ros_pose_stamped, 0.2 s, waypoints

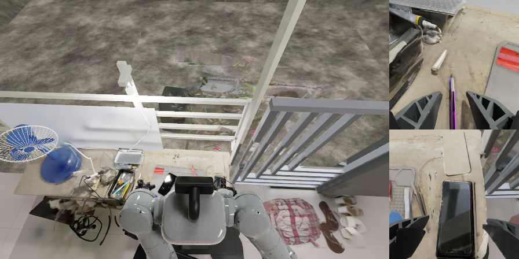R 209 -157 102, 50 -4 -87, -8 -100 0, 74. L 242 346 32, 62 21 -76, 32 -95 0, 31. Camera -112 -11 1338, 52 2 -86, 3 -100 -1
right_pose: {position: {x: 0.2094, y: -0.1574, z: 0.1024}, orientation: {x: 0.965, y: -0.037, z: 0.259, w: 0.010}}
right_gripper: {position: 0.0738}
left_pose: {position: {x: 0.2416, y: 0.3457, z: 0.0316}, orientation: {x: -0.925, y: -0.154, z: -0.344, w: 0.057}}
left_gripper: {position: 0.0307}

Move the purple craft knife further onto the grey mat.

right_pose: {position: {x: 0.2093, y: -0.1573, z: 0.1024}, orientation: {x: 0.965, y: -0.037, z: 0.259, w: 0.010}}
right_gripper: {position: 0.0743}
left_pose: {position: {x: 0.2393, y: 0.3473, z: 0.0255}, orientation: {x: -0.926, y: -0.166, z: -0.335, w: 0.062}}
left_gripper: {position: 0.0304}
